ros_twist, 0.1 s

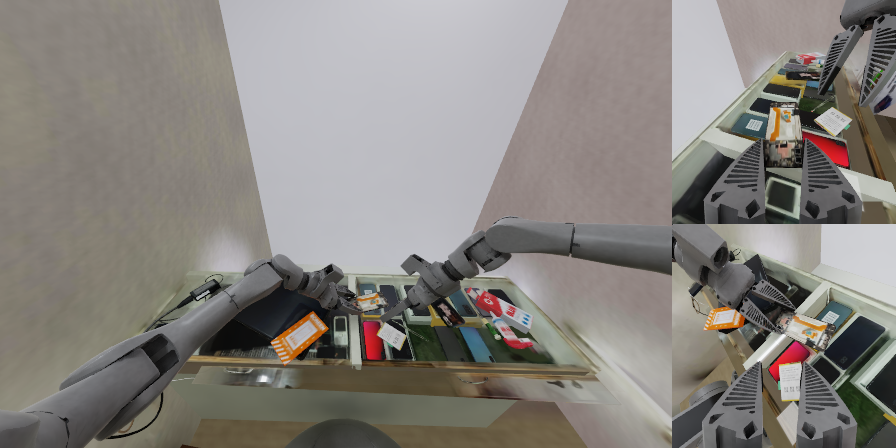R 451 -150 92, 10 52 -85, 67 -66 -33, 69. L 531 -45 38, 18 -73 -66, -97 -25 1, 68. Base. Camera 46 26 662, 87 0 -50, 0 -100 0

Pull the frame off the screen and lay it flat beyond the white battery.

right_twist: {linear: {x: 0.007, y: 0.004, z: 0.017}, angular: {x: 0.17, y: 0.04, z: -0.07}}
right_gripper: {position: 0.070}
left_twist: {linear: {x: -0.005, y: 0.001, z: 0.060}, angular: {x: -0.08, y: 0.08, z: 0.04}}
left_gripper: {position: 0.028}
cmd_vel: {linear: {x: 0.000, y: 0.000}, angular: {z: 0.00}}
